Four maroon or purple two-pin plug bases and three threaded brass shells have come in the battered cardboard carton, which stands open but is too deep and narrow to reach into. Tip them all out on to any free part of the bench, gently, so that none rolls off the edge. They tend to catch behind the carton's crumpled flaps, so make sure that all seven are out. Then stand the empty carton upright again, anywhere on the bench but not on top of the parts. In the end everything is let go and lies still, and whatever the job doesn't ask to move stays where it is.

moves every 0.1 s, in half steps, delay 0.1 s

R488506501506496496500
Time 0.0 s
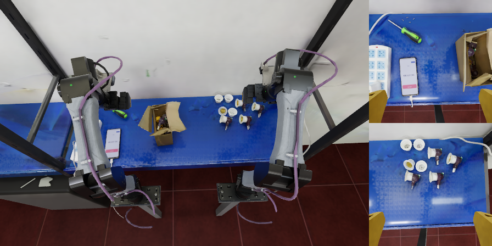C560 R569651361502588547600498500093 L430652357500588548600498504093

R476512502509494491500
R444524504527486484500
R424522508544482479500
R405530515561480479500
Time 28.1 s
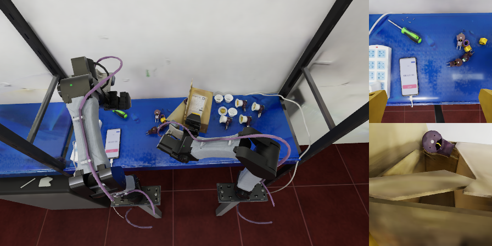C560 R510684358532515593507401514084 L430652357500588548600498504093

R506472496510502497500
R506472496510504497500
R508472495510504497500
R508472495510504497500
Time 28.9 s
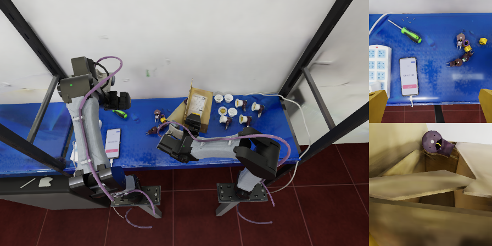C560 R510684358532516593507401514084 L430652357500588548600498504093

R506470496510504497500
R506470496510504497500
R508480497506502500500 L515508507498504496494
R506488500502502498500 L529516514493506490494
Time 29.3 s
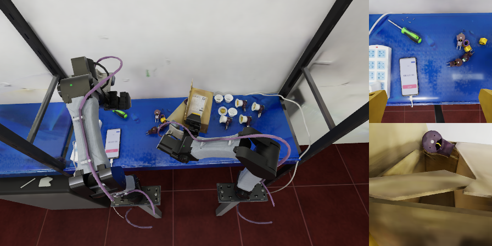C560 R510684357533516593507401514084 L430652357500588548600498504092

R510506501492500501500 L570538529484514479479
R512524501484500501500 L603560540475518468482
R516540501476500502500 L631576540465520461471
R522548500474502502500 L641584533459518457479
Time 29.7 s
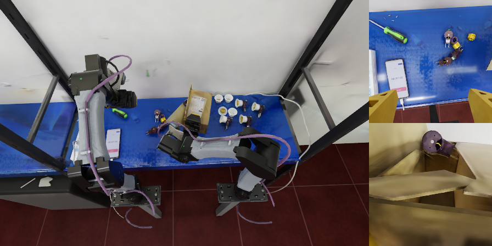C560 R509687357531521593508402519084 L441658362510591541599491495066

R526550498474502502500 L644590521453514459467
R526550496474502500500 L641594511447508460477
R522538494480504500500 L631594502443502466472
R520526494484504499500 L618592497442498470483
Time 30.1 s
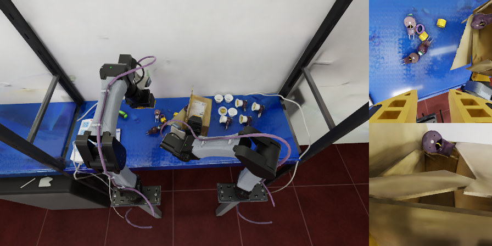C560 R511694358529533590512406531084 L462672366529594516595472489024

R518514495490504497500 L604588492444492474488
R520508496493504492500 L594580491446490478500
R520502498497506492500 L580570492452488482500
R520500498499506492500 L570564495455488485500
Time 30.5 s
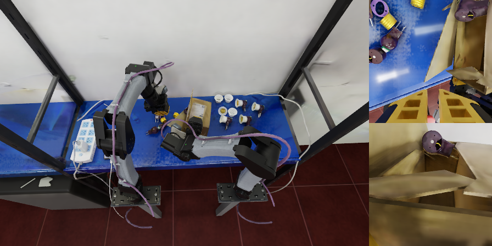C560 R510696357528538588514408536084 L477686366538592492592461498007

R520500498499506492500 L552546496465488489492
R518500501499506492500 L538528499473490490492
R518500501499504492500 L524506500485492491500
R518498501499504492500 L518496501491494493500
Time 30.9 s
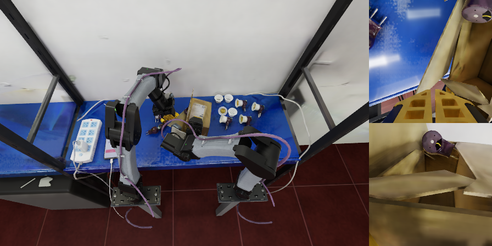C560 R511697357528539588514408536084 L484695366542588479591459508000

R518498499499504490500 L514494499494496494500
R520500498499504490500 L512496497494498494500
R520498498499504490500 L512496497494498494500
R518498499499504490500 L512496497494498494500
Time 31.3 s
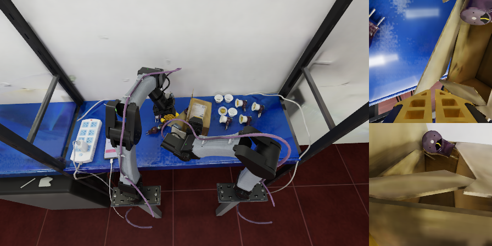C560 R511697357528539588514408536084 L484695366543588479590458510000

R520498498499504490500 L512496497494498494500
R520498498499504490500 L512496497494498494500
R518498499499504490500 L512496497494498494500
R518498499499504490500 L510496497494498496500
R518498499499504490500 L506498496494500498500
R518498499499504490500 L503500492494500500500
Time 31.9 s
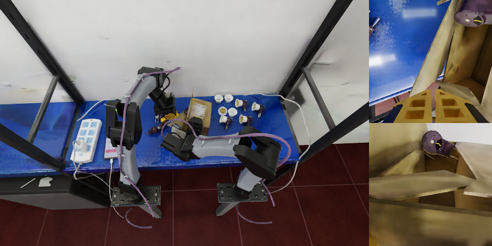C560 R511697357528539588514408536084 L486695367545587479589456511000

R518498499499504490500 L501500492
R516498501501504492500 L499500490494500500500
R514498501502504494500 L499500490
R514498501502504494500 L499500490
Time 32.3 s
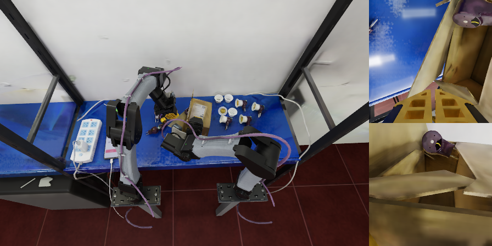C560 R511697357528539588513408537084 L486694367545587479589456511000

R514498501502504494500 L497500490
R514498501502504494500 L497502490
R514498501502504494500 L497502490
R512498499502504494500 L497502490
R510496499502504494500 L497502490
R508496499 L497502490
R504496502 L497502490
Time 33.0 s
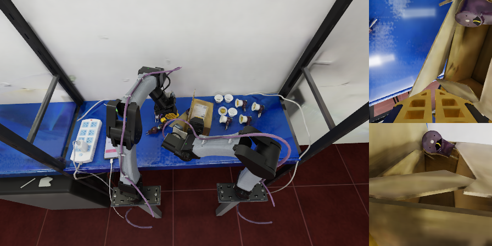C560 R513697357530539587513408537084 L486694367546586479589456511000

R502494502 L497502490
R500492502 L497500490
R500492504 L497502492
R500492504 L499502492
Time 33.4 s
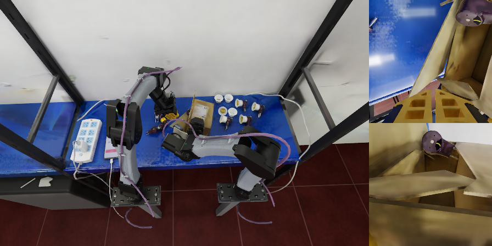C560 R513697357531539587512408538084 L486694367545586478589456511000

R500492504 L500502494
R500492504 L498500494
R500492504 L500500494
R500492504 L501510492
R500492504 L505520492
R498492502 L511540487
R498494502 L513560485
R496496502 L509568489
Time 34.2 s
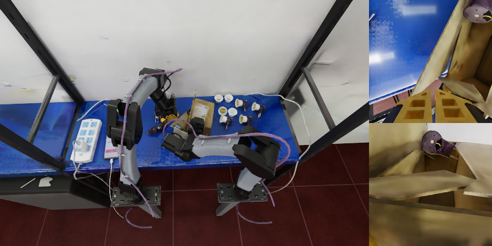C560 R513697357531538587511408537084 L487697365545586476589457512000

R496494502 L506566500
R496494500 L502562504508500499500
R496494500 L500560504508500499500
R496494500 L500560502508500499500
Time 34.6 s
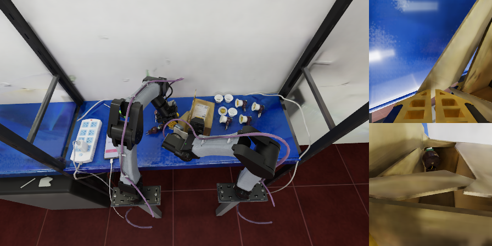C560 R514697357532538587511407536084 L487706362544586474590458513000

R496494502 L502560502508500499500
R496494502 L502552502506500500500
R496494502 L504542504
R494494502 L504528506
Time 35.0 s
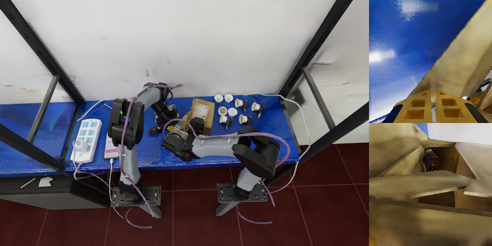C560 R514697357532538587511407536084 L487713361545586475590457513000

R494494500 L502520504
R494494500 L502516502
R496494502 L500514500
R494494502 L500514498
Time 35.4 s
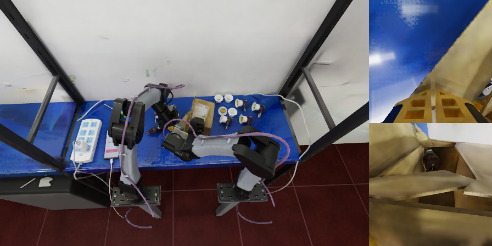C560 R514697357532538587511407536084 L487714362545586476589457512000

R494494500 L500514496
R494494500 L500514498
R494494502 L500514498
R494494500 L500514498
R494494500 L500514498
R494494502 L500514498
R494494502 L500512498
R494494500 L500510498
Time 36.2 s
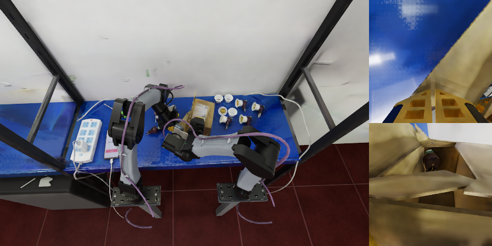C560 R514697357532538587511407536084 L487715362545586476589457512000

R494494500 L500506500
R494494502
R494494502
R494494500
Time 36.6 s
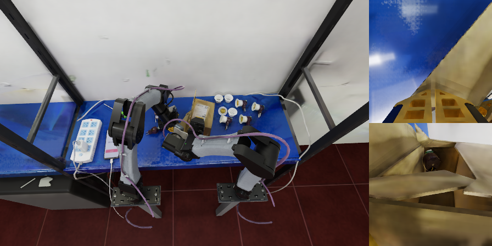C560 R514697357532538587511407536084 L487716362545586476589457512000

R494494502
R494494502
R494494500
R494494500
R494494502
R494494502
R494494502
R494494502
R494494500 L488478505508500501500
R494494500 L477454510516500501500
R490492505504498502500 L453414516532500504500
R487490509508496501500 L431372519548502504500
R477484518518492501500 L403344517557500510514
R470480524526490500500 L386344507555500516508
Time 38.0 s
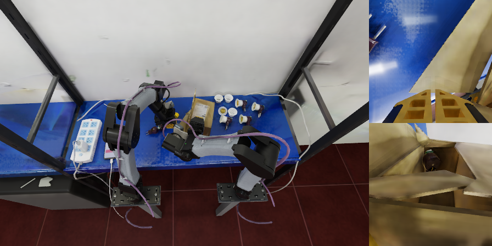C560 R513696357532536588510407535084 L483707365545589489589456507001

R470478526530490500500 L375358494550500524527
R472472526530490500500 L371364490548500530520
R476466524530494504500 L367356486549498534534
R480460522531496508500 L366348484551496538523
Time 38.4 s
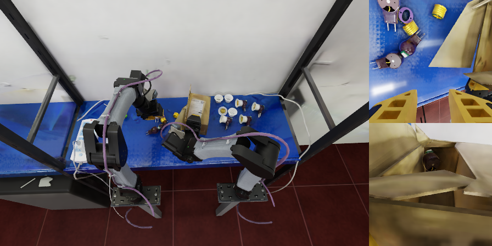C560 R510694361528525593506403524084 L465688366537592513593463500034

R485454519531498516500 L363348472549494542533
R489452517532498522500 L365352462546492545522
R495444516533498534500 L374366453538490545526
R497438516533498544500 L386378449534490546516
